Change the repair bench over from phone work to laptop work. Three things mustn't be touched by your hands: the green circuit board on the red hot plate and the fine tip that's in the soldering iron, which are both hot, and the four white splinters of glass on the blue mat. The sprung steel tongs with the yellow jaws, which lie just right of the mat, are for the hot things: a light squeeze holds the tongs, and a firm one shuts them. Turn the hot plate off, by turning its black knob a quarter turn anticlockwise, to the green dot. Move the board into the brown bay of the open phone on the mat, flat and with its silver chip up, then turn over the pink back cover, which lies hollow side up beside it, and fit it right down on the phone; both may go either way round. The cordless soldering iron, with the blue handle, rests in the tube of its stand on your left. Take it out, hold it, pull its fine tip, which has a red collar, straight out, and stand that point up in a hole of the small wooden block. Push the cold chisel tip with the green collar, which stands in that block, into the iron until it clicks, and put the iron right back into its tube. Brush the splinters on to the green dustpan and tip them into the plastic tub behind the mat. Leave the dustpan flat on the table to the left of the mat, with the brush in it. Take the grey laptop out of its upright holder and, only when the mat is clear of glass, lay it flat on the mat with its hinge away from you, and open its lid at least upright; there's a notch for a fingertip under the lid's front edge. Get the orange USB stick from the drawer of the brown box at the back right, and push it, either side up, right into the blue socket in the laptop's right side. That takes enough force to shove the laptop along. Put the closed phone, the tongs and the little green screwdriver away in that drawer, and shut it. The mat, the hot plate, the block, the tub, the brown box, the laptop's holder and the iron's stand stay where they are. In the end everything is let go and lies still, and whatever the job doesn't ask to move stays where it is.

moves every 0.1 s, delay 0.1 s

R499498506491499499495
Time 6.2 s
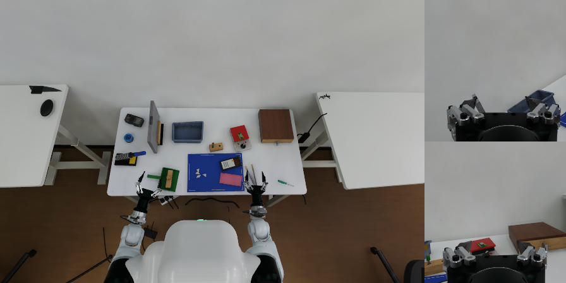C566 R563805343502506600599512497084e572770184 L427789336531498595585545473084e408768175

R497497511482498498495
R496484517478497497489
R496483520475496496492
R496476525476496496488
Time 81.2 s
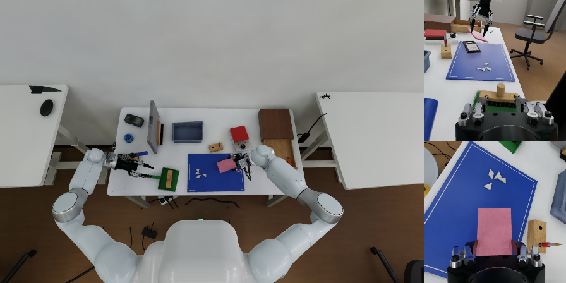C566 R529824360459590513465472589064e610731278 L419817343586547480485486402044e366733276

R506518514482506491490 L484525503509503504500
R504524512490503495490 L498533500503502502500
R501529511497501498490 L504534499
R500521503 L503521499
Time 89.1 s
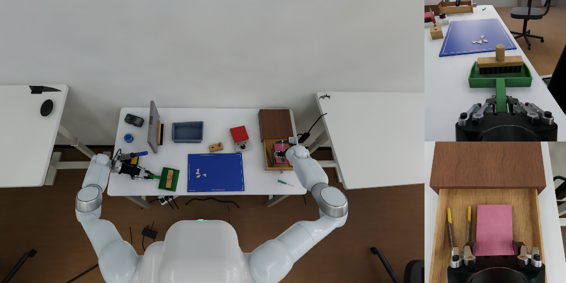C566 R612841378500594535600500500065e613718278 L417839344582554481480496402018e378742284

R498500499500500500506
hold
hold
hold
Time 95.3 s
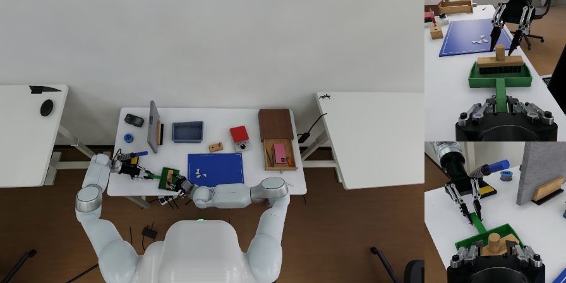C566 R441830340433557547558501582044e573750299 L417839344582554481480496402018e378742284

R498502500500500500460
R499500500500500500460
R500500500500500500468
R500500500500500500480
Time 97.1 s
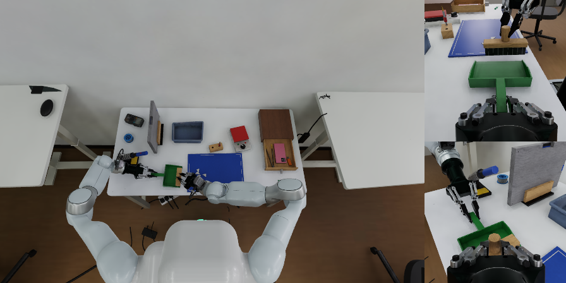C566 R458824342429556543553502585021e590740294 L424839347583555489490495401018e372737281

R575503517500499499490 L520495507501494497490
R575502519501499499490 L512498502
R573504518501499498490 L506501503
R569503517501499498490e527486469 L506501504
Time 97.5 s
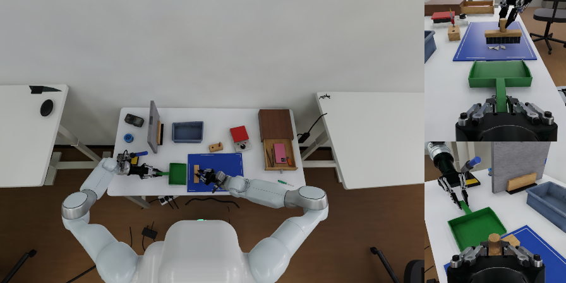C566 R484825347427557539549502587021e605732284 L430839348584554494496495400018e369738277

R549509513e516497478 L503500503
R532515510 L501498503e500506496
R512513500 L501498503e500506496
R505505500 L501498503
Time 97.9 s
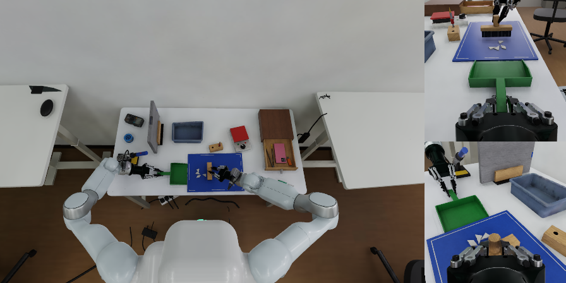C566 R500828351428557539548501588021e611730277 L431840348584554494496496400018e370739277

L499498502
L499498502
L500498502
L500498502
L500498501
hold
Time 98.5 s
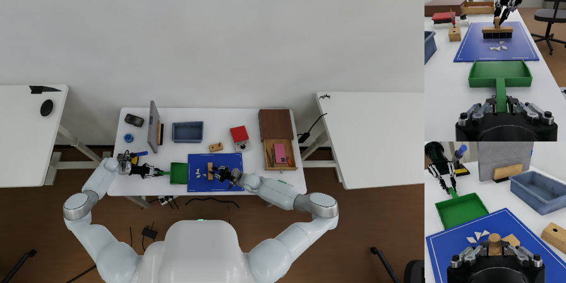C566 R500829351428557539548501588021e611730277 L431839349584553495496496400018e370740277

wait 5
R498504500 L500500500500500501490
R497509500 L499500501500501502490
R489508499
R482504498
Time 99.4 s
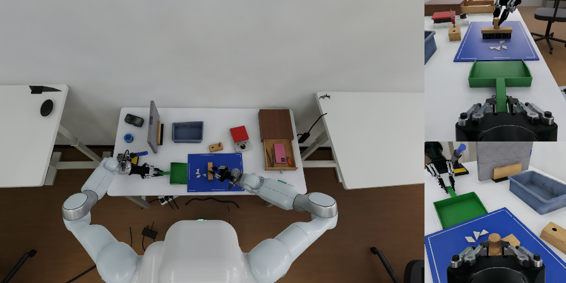C566 R500830352428557540549500587021e610731278 L431839349584554494496496400018e369739277

R472501497
R466501497
R460501496 Le499504496
R457501495e482519512 Le499505495
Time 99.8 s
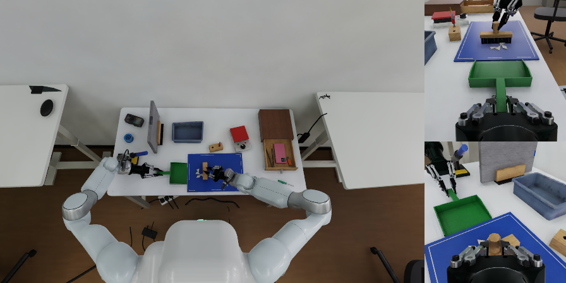C566 R491830352429557540549500587021e606734282 L430839349583555494495496400018e369739277

R456501494e481520511
R456501494
R457501495
R458501496
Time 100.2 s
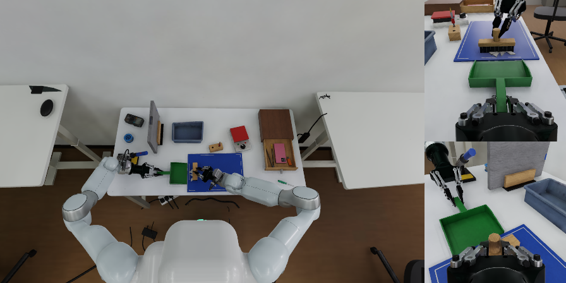C566 R476830352429557540549500587021e599740286 L431839349583555494495496400018e369740276

R461500496
R463500495
R465500496e479517507
R465500497e478517506
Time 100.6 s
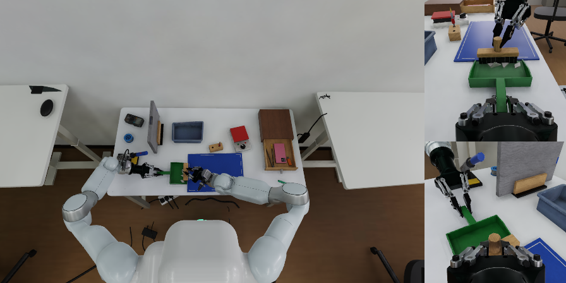C566 R462831351429558540549500587021e591745291 L431839349583555494496496400018e369740276

R479485497
R493470497 Le499505495
R511471499 Le499505495
R524481500
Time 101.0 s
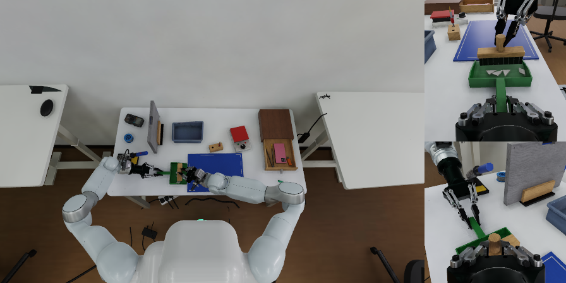C566 R456824349428557539548501588021e589746292 L431839349583555494495496400018e369741275

R542494495
R554498493e538487468
R564502493e541485462
R566502492
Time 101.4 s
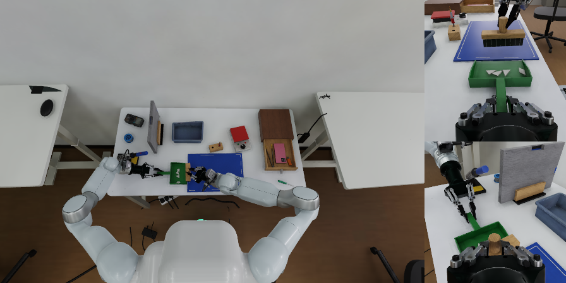C566 R471820347427557538547501588021e600740284 L431839349583555494496496400018e369741275

R556502493
R545502495
R524501497
R510501499
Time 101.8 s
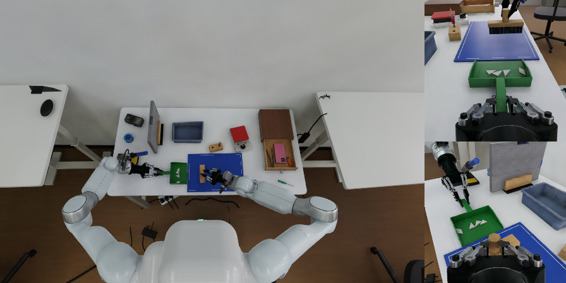C566 R490821345428557539548501588021e611734274 L431839349583555494495496400018e369742275

hold
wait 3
L497493500500497494490
L494486501500495488490
L497483503500486492490
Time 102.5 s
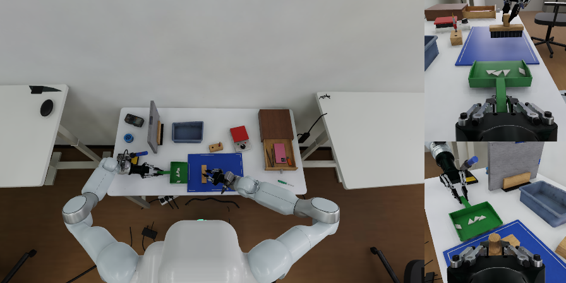C566 R491821345428557539548501587021e612733273 L431836349587549496497496400018e368741273

L505481506500478498490
L516474499500478499490
L523473497500479498490
L524473499500479499490e480482462
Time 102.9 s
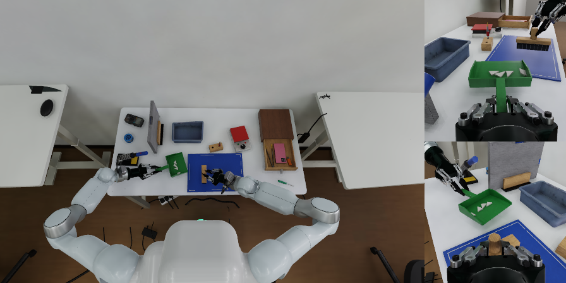C566 R491821345428557539548501587021e612733273 L430829354585547524529497404018e359736260

L522475502499478499490e485486467
L526476512499478500490
L528480519497478502490
L530482529496478503490
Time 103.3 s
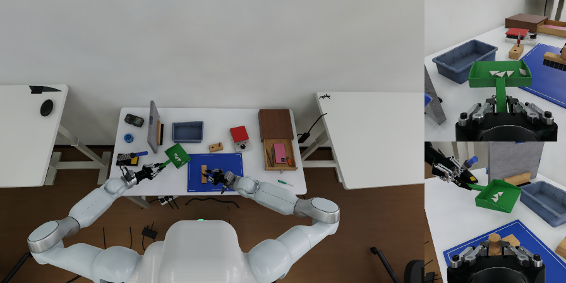C566 R491821345428557539548501587021e612733273 L435822359570550551560496420018e354731250

L531484536495479503490
L534482541495480503490
L532482542494479504490
L526480533490486506490
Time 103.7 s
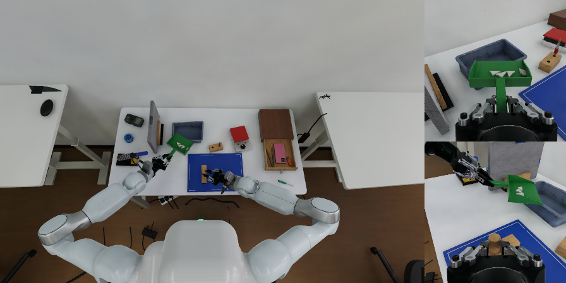C566 R491821345428557539548501587021e612733273 L443819373546560565584495445018e359737258

L521478524485494508490e525508542
L509473524483497510490
L509472522481499509490
L506475520483500508490
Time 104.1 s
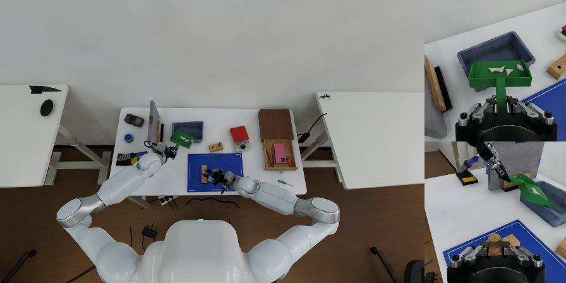C566 R491821345428557539548501587021e612733273 L451813380533580550589492455018e369737276

L495478521486500511490e532394563
L490486516494500509490
L489492511500500505490
L493502501
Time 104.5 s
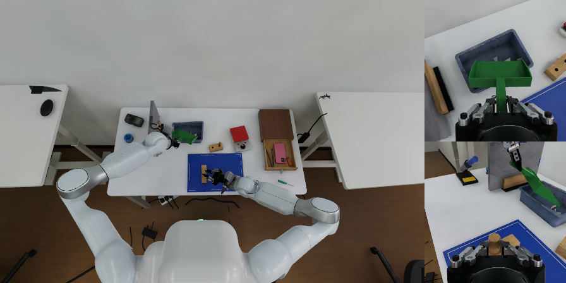C566 R491821345428557539548501587021e612733273 L452806385526589537589492456018e378709296

L498502500
L498501500
hold
hold
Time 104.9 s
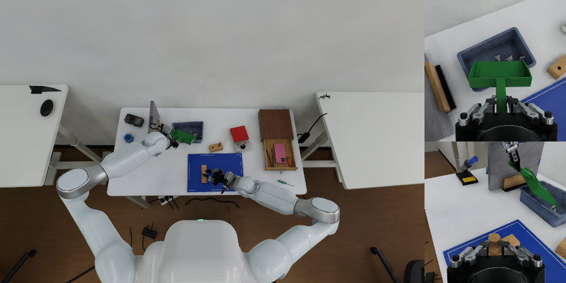C566 R491821345428557539548501587021e612733273 L451807385525590536590492456018e377709295

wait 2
L498505497508500497490
L496511493515500493490
L495523480518501491490
L497525477521501490490e473522467
